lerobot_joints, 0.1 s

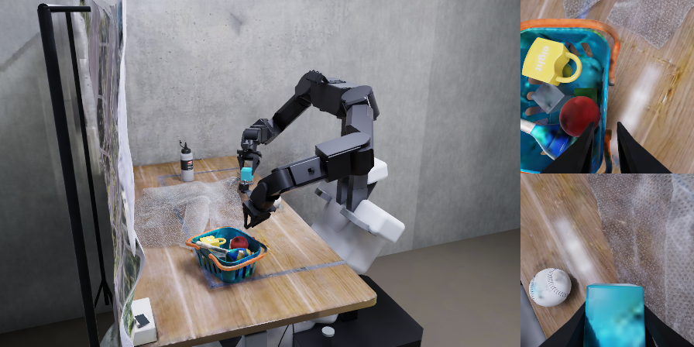R joints -28 40 48 -117 -49 3 68, 357 -93 145, 30 48 -82, 85 -53 0, 45. L joints 66 -56 -77 60 49 -57 -29, 508 383 142, 27 -37 -89, -91 -41 -11, 23. Camera 947 1686 824, -32 -88 -34, -94 34 0
{"right_j1.pos": -28.3, "right_j2.pos": 39.6, "right_j3.pos": 48.4, "right_j4.pos": -117.0, "right_j5.pos": -48.7, "right_j6.pos": 2.9, "right_j7.pos": 67.9, "right_grip.pos": 45, "left_j1.pos": 65.7, "left_j2.pos": -56.3, "left_j3.pos": -76.5, "left_j4.pos": 59.8, "left_j5.pos": 48.7, "left_j6.pos": -56.7, "left_j7.pos": -28.6, "left_grip.pos": 23}

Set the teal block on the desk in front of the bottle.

{"right_j1.pos": -27.5, "right_j2.pos": 44.2, "right_j3.pos": 46.9, "right_j4.pos": -117.1, "right_j5.pos": -51.3, "right_j6.pos": 4.2, "right_j7.pos": 65.0, "right_grip.pos": 0, "left_j1.pos": 65.5, "left_j2.pos": -54.7, "left_j3.pos": -76.6, "left_j4.pos": 58.8, "left_j5.pos": 48.1, "left_j6.pos": -56.7, "left_j7.pos": -28.0, "left_grip.pos": 23}
